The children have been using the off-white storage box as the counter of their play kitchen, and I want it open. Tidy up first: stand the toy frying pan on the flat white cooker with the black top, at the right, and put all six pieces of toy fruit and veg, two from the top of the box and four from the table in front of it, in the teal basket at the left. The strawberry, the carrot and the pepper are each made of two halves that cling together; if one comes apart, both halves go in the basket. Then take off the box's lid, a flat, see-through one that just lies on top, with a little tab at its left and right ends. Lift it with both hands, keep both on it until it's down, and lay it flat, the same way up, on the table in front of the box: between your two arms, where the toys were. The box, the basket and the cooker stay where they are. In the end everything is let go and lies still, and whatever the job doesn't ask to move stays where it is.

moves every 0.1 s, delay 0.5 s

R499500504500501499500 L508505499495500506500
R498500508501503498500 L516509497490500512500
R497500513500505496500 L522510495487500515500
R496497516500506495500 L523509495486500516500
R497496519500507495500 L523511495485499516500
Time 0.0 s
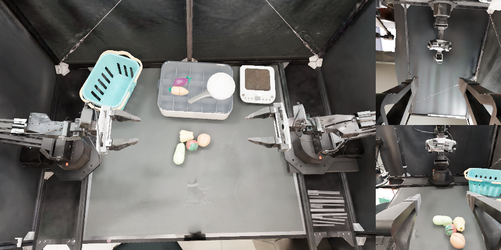C570 R544690316400497502502496600071 L464685313600499502498503600071

R497496521500508494500 L523511495485498516500
R497495523500508494500 L522511494486497516500
R498495522500508494500 L521511494487497516500
R499496522499508493500 L520512494489496516500
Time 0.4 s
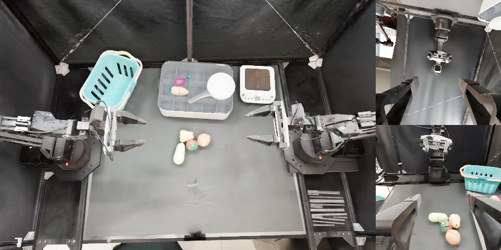C570 R544691319400501506506495600071 L469690313599514501497514599071

R500495523499508493500 L519512494489495516500
R501495523499508493500 L518512495490495516500
R502495523500508493500 L517512495490494516500
R503494522500508494500 L516513495490492516500
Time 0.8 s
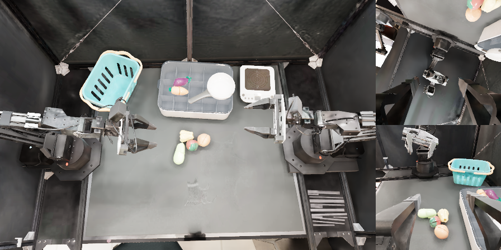C570 R543691326402508515515493599071 L478697313594535499489533594071

R504495522499508494500 L516513495491492515500
R505495522499508493500 L515513497492491515500
R506494522499508493500 L514513498493490515500
R508494521498507493500 L513513498494489515500
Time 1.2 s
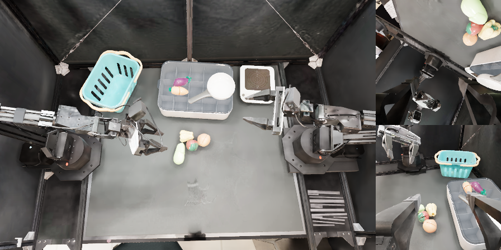C570 R544691334405517525524491597071 L485705312584555498474543586071

R509494520498507493500 L512513498494489515500
R511494520497507493500 L511514499495488514500
R511493518497506492500 L511513501496487514500
R512491516496505492500 L510514501498486514500
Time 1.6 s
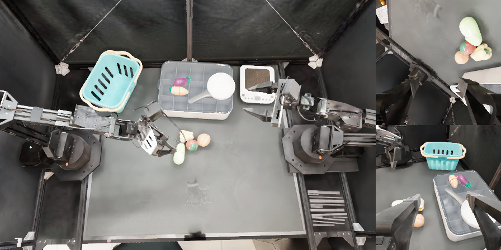C570 R546691342410526534532489594071 L490714312570571499454546576071

R513490514496504492500 L509513501499486514500
R514487510494502493500 L508513501500486513500
R515486507493500493500 L507512501500485512500
R515480501492498494500 L506512501501485512500
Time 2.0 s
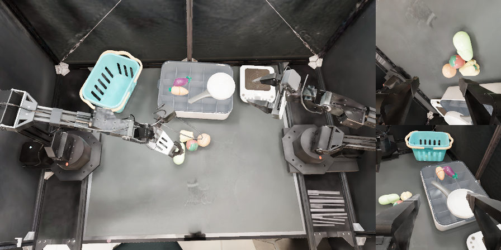C570 R550690349416535541539486591071 L493723313553585502433540562071

R515477497491496495500 L505512501501485512500
R514476494493495496500 L505510500502486511500
R512477494494495498500 L503507500502487509500
R509480493495496499500 L503503499502490507500
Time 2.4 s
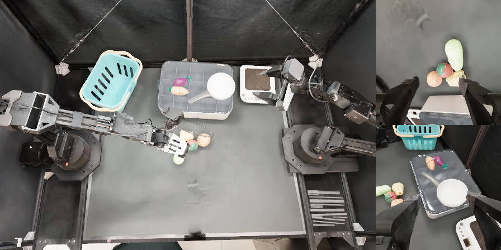C570 R555688354422546543541485590071 L495733314534594508416527546071

R504486495496498500500 L504498499502494503500
R504489497498498499500 L503496500502495502500
R504490498499498499500 L503495499502495501500
R506490499499499499500 L502496499501495501500
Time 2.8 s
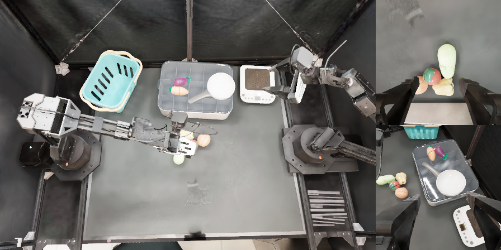C570 R562682354425555537537488592071 L495741315515598513405511528071

R505490499499499499500 L503495499501496501500
R504491498499498498500 L503495499501496501500
R504492498 L503495498501495501500
R504492499499499499500 L503494498501496501500
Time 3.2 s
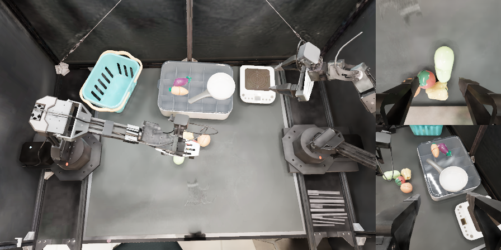C570 R564678352426558533534491594071 L495745315506599516402503519071

R502493500 L503492499
R499495500 L503490499
R497495500 L503489499
R497495499 L503489499
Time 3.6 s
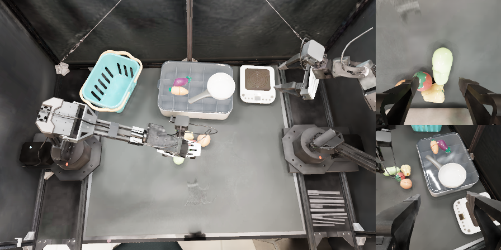C570 R567677352427561532533490594071 L494747315501599517401498513071

R497496500 L504489499
R498496500 L503490499
R498497499 L502491499
R499498499 L501493500
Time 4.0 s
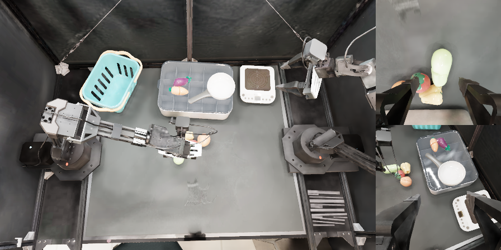C570 R568676352428562532533490594071 L494748315498598518401496511071

L501495500
L500498500
hold
hold
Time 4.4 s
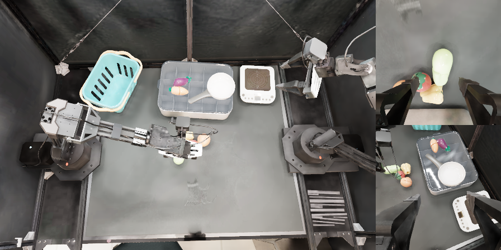C570 R568675352428562532533490594071 L494747315498598518401496511071

hold
L494510502
L488520504
L486531506500500500500
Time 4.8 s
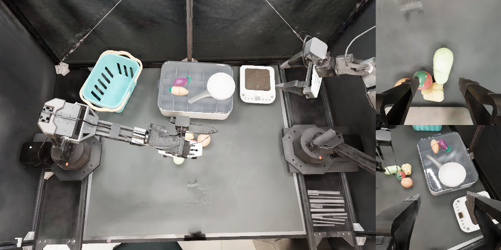C570 R568675352428562531533490594071 L495745315500598518401498511071

L489535507
L494534507
L497534508
L497533508501499503500
L497529508501499503500
L496524506501499503500
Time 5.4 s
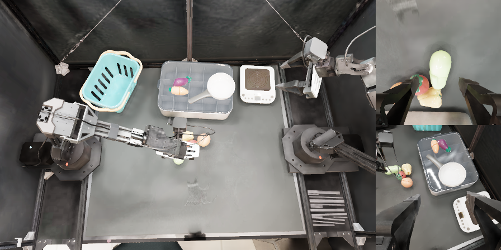C570 R568675352428562531533490594071 L493751315502598518401500511071

L495521506500499503500
L494517506500499503500
L493514505500499504500
L493512504500499504500
